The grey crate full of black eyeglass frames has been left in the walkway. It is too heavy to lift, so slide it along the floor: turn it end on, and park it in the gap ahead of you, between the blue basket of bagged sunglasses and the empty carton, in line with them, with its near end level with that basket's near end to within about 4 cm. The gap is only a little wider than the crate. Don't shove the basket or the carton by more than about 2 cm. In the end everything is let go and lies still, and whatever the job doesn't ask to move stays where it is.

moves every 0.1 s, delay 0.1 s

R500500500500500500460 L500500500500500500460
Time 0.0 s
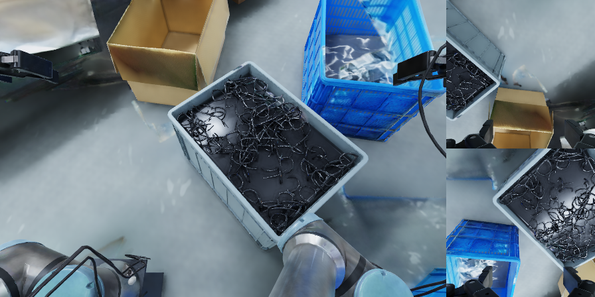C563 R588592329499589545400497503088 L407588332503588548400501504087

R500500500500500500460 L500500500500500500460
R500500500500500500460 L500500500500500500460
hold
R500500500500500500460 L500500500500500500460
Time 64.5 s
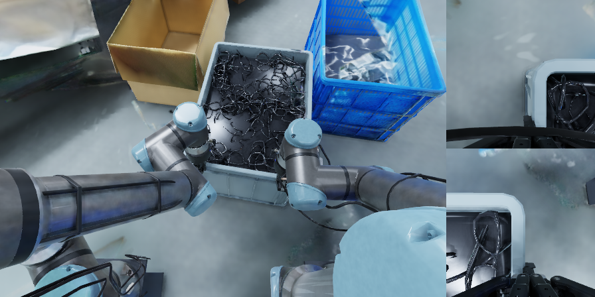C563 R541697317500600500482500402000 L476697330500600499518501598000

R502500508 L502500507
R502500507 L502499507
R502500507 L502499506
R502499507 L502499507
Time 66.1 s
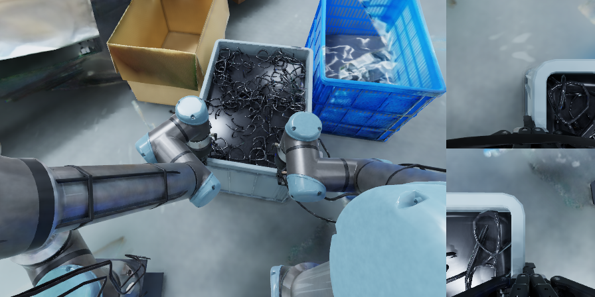C563 R542697321500600500482500402000 L477697334500600499518501598000

R502500504 L501499504
R502500504 L501500503
R502499503 L501500502
R502499502 L501500502
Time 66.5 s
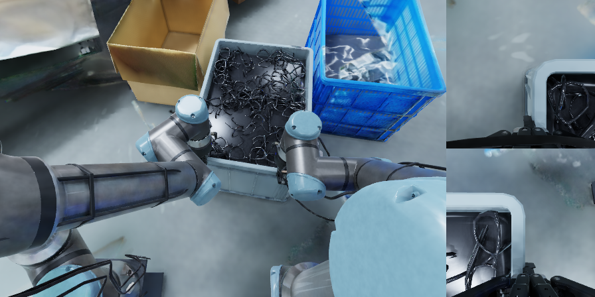C563 R542697322500600499482499402000 L477697335500600499518501598000

R502499502 L501500502
R502499502 L501499502
R501499502 L501499501
R501499502 L501499501
R501499502
R501499502
R501499502
R501499502
R501499502
R501499502
R501499503 L501499502
R502499503 L502499503
R502499504 L502499504
R502499506 L502499505
R502500507 L502499506
R503500508 L502499508
R503500509 L502499508
R503499509 L503500509
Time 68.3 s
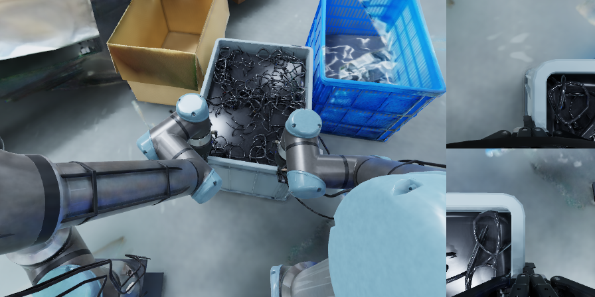C563 R542697324500600500482500402000 L477697336500600499518501598000

R503499510 L503500509
R503499510 L503500510
R503499510 L503499510
R503499510 L503499510
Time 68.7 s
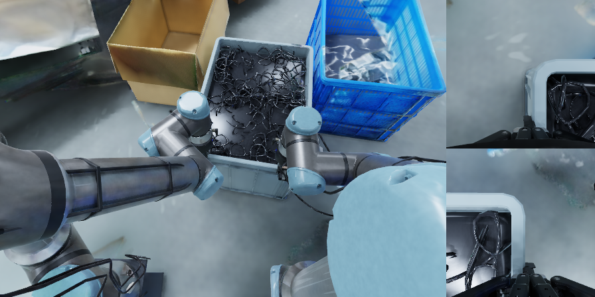C563 R543697325500600500482500402000 L478697338500600499518501598000

R503500510 L503499510
R503500510 L503499510
R503500510 L503499510
R503500510 L502499510
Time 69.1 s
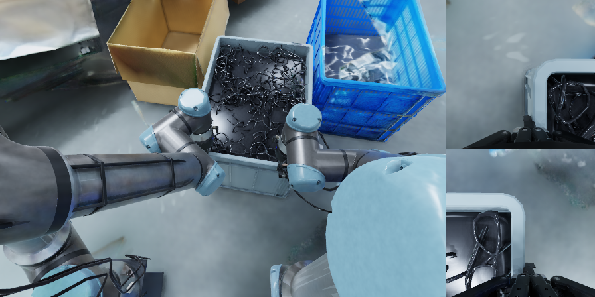C563 R543697328500600500482500402000 L478697340500600499518501598000

R503499510 L502499510
R503499510 L502499510
R503499510 L503499509
R503499510 L503499509
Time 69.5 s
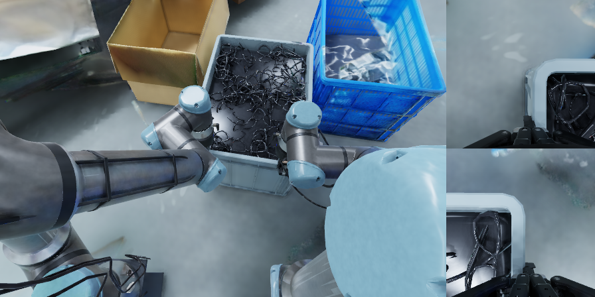C563 R543697329500600500482500402000 L478697342500600499518501598000

R503499510 L503499509
R503500510 L503500510
R503500510 L503500510
R503500510 L502500510
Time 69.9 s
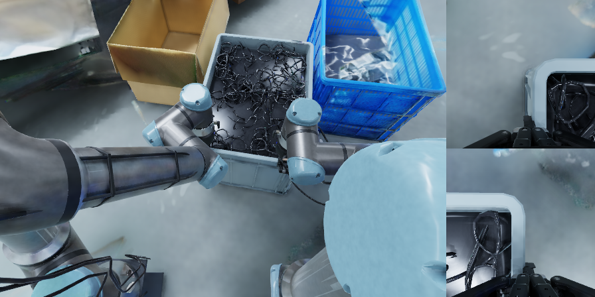C563 R544697331500600500482500402000 L479697344500600499518501598000

R503499510 L502499510
R504499510 L502499510
R504499510 L503499510
R504499510 L503499510
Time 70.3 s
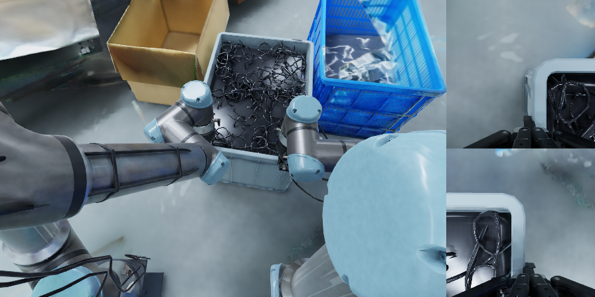C563 R544697333500600500482500402000 L479697346500600499518501598000

R503500510 L503499509
R503500509 L503499509
R503500509 L503499509
R503499510 L503499510
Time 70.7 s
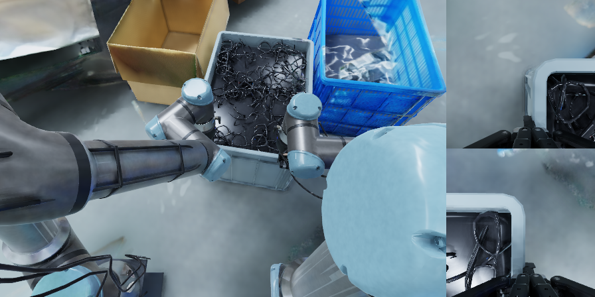C563 R545697335500600500482500402000 L480697348500600499518501598000

R503499510 L503499510
R503499510 L502500510
R503499510 L502499510
R503500510 L502499510
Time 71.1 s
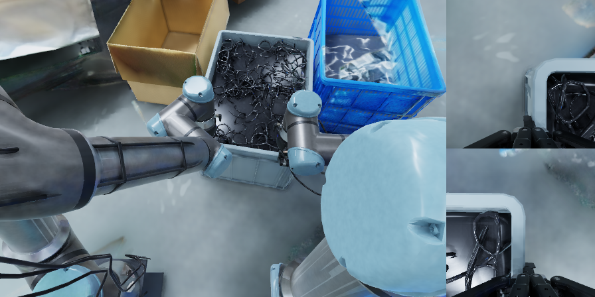C563 R545697337500600500482500402000 L480697350500600499518501598000

R503500510 L503499510
R504500510 L503499510
R504499510 L503500510
R504499510 L503500510
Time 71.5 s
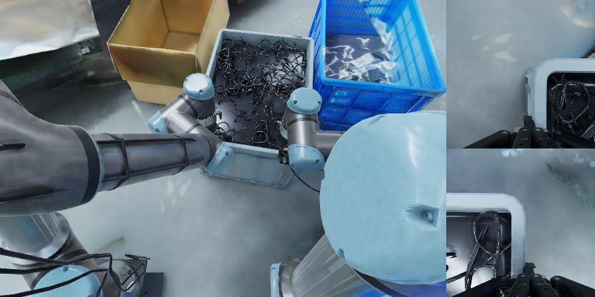C563 R545697339500600500482500402000 L480697352500600499518501598000

R503499509 L503500510
R503499509 L503499510
R503500509 L503499510
R503500509 L502499510
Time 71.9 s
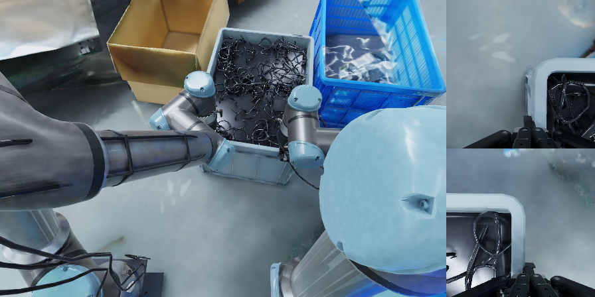C563 R546697341500600500482500402000 L481697354500600499518501598000

R503500510 L502499510
R503500510 L503499510
R503500510 L503499510
R503500510 L503499509
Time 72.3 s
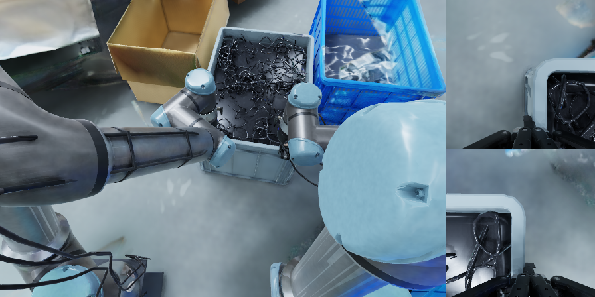C563 R546697343500600500482500402000 L481697356500600499518501598000

R504499510 L503499509501501500500
R504499510 L503499509
R504499510 L502499510
R504499510 L502499510
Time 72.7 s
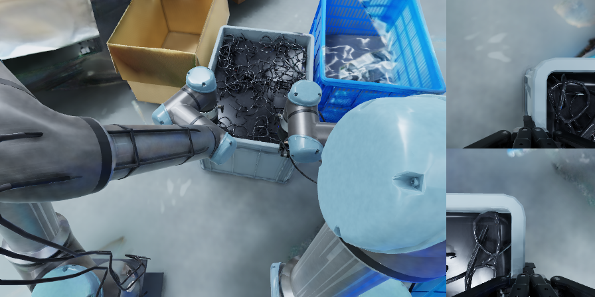C563 R546697345500600500482500402000 L482697358500600500518500598000

R503499510 L502500510
R503500510 L502500510
R503500510 L503500510
R503500510500501500500 L503499510
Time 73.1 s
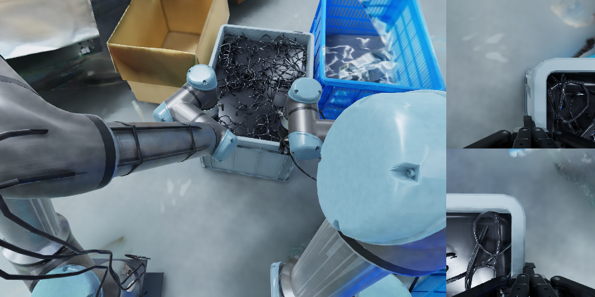C563 R547697347500600500482500402000 L482697360500600500519500598000

R503500509 L503499510
R503499509 L503499510
R503499509 L503499510
R503499510 L503499510
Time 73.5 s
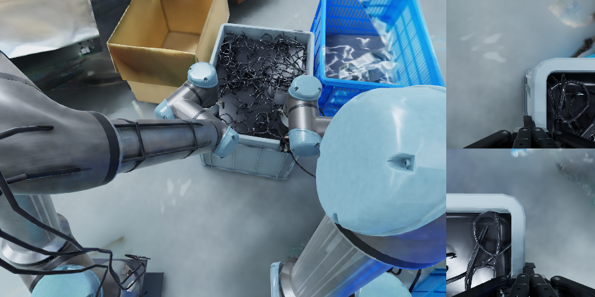C563 R547697349500600499481499402000 L482697362499600500519500598000

R503500510 L503499510
R504500510 L503499510
R504500510 L503499510
R504500510 L503499509
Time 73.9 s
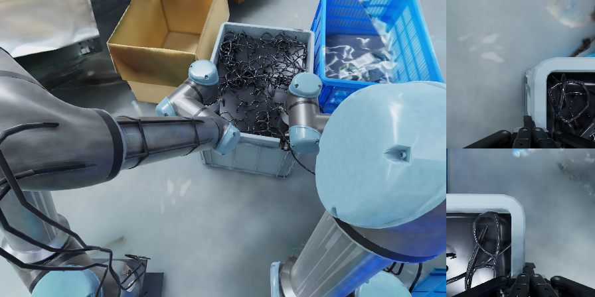C563 R547697351500600499481499402000 L483697364499600500519500598000

R503499510 L502499509
R503499510 L502500509
R503499510 L502500510
R503499510 L502500510
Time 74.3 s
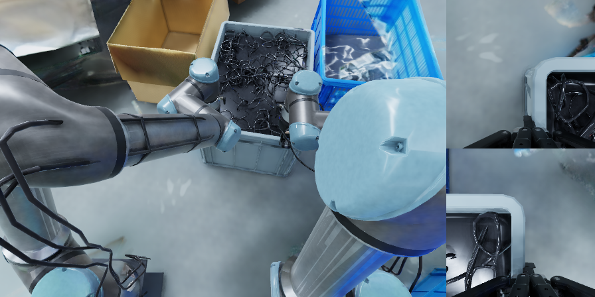C563 R548697353500600499481499402000 L483697366500600500519500598000

R504499510 L503499510
R504500510 L503499510
R504500510 L503499510
R504500510 L503499509
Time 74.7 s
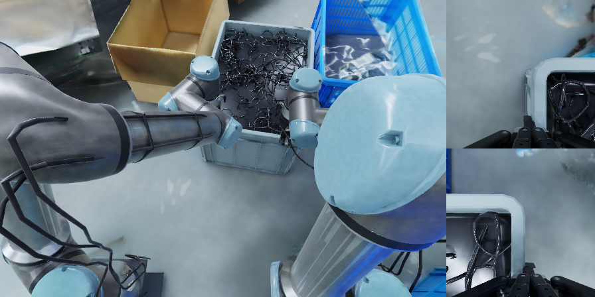C563 R548697355500600499481499402000 L483697369499600500519500598000

R503500508 L502499508
R503499507 L502499507
R503499507 L502500507
R503499507 L502500506
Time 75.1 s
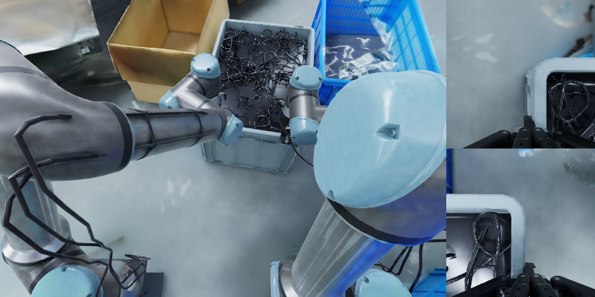C563 R549697357500600499481499402000 L484697370500600500519500598000

R503500507 L502500506
R503500506 L502499506
R503500506 L502499506
R502500506 L502499505
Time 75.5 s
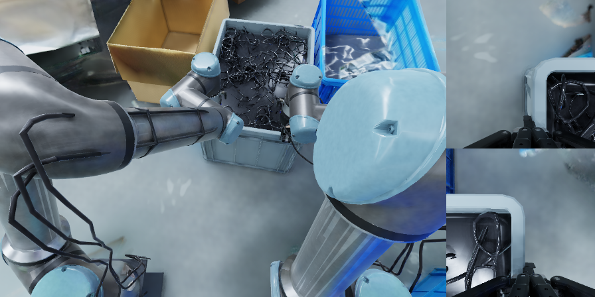C563 R549697358500600499481499402000 L484697371500600500519500598000

R502500506 L502499505
R502499506 L502500505
R502499506 L502500505
R503499506 L502500505
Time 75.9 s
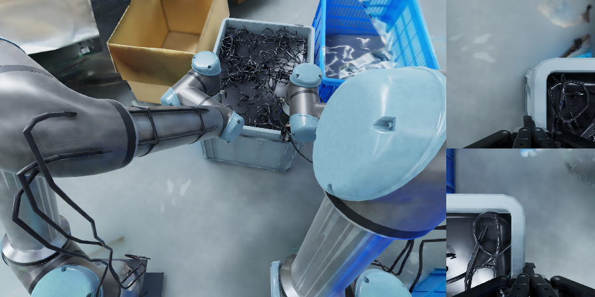C563 R549697359500600499481499402000 L484697372500600500519500598000

R502499505 L501500504
R503500505 L501499504
R503500505 L501499504
R503500505 L501499505
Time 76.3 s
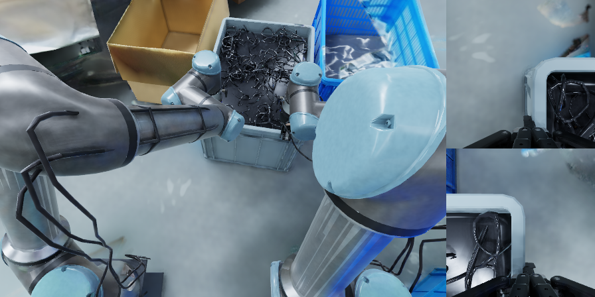C563 R549697360500600499481499402000 L484697373500600500519500598000

R503500505 L502500505
R502499505 L502500504
R502499504 L501500503
R502499503 L501500502
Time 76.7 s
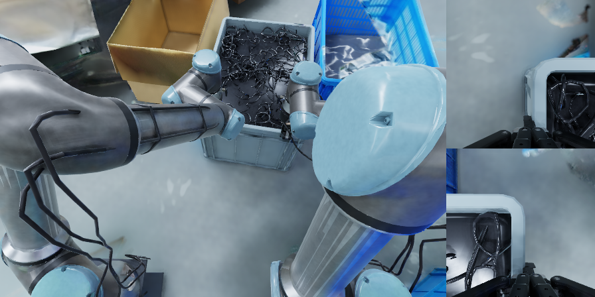C563 R549697361500600499481499402000 L484697374500600500519500598000

R502500502 L501499502
R502500502
R502500502
R502500501
R502499501
R502499501
R502499501
R502499501
R502499501
R502499501
R502499501
R502499502 L501500502
R502499503 L501500503
R502499504 L502500504
R502499505 L502500505
R503500507 L502499506
R503500508 L502499508
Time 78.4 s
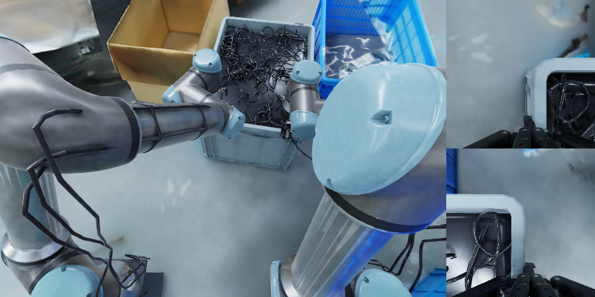C563 R550697361500600499481499402000 L485697375500600500519500598000

R503500509 L502499508
R503500510 L503499509
R504500510 L503499509
R504500510 L503499510
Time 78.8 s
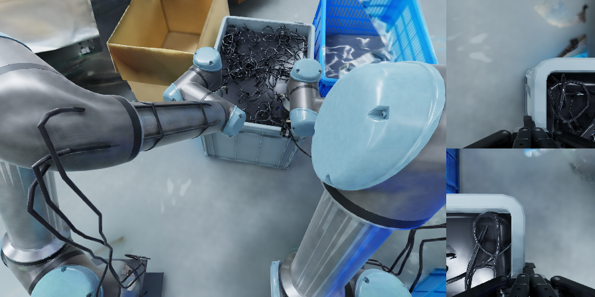C563 R550697363500600499481499402000 L485697377500600500519500598000

R504499510 L503499510
R504499510 L503500510
R504499510 L502500510
R503500510 L502500509
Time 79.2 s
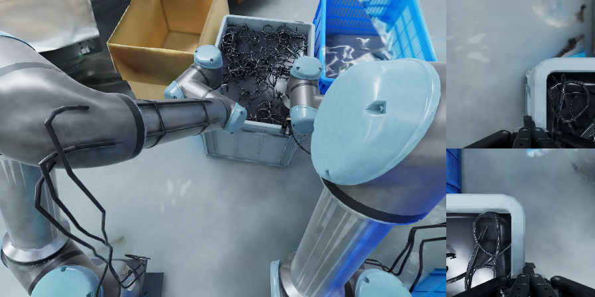C563 R550697365500600499481499402000 L485697379500600500519500598000

R503500510 L502499509
R503500510 L502499509
R504499510 L503499509
R504499510 L503499510
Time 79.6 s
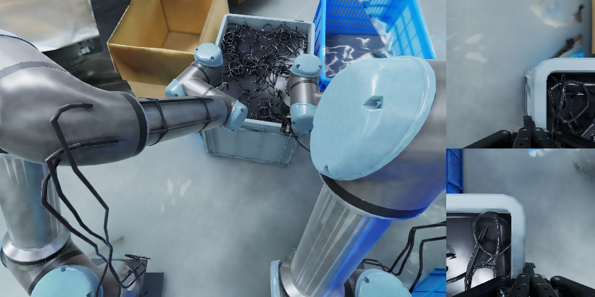C563 R551697367500600499481499402000 L486697381500600500519500598000

R504499510 L503500510
R504499510 L503500510
R504500510 L503500510
R503500510 L502500510
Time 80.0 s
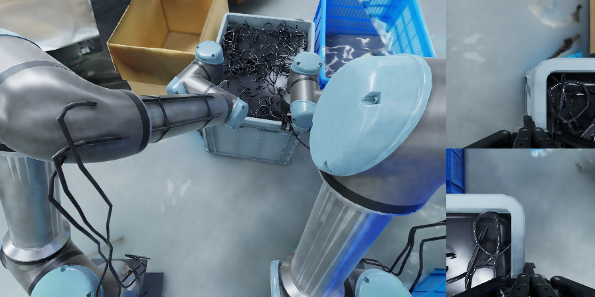C563 R551697369500600499481499402000 L486697383500600500519500598000

R503500510 L502499510
R503500510 L502499509
R504500510 L503499509
R504499510 L503499509
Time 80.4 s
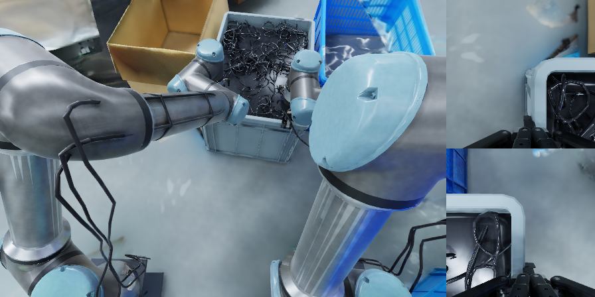C563 R551697371500600499481499402000 L486697385500600500519500598000

R504499510 L503499509
R504499510 L503500510
R504499510 L502500510
R504500510 L502500510
